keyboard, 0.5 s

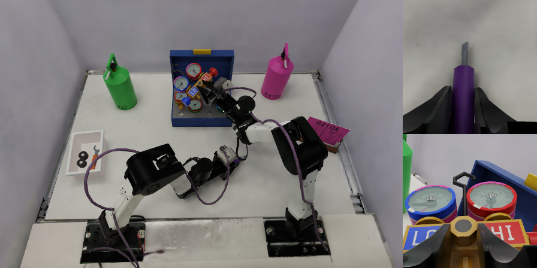R 6 710 645, -74 -27 62, 67 -28 69, 22. L 137 921 436, 82 17 55, 55 -1 -83, 17. Camera 939, 0 85 52, 100 0 0

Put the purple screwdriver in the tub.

R> x22 L> a84 r46 s17 k24 q6 l2 x17
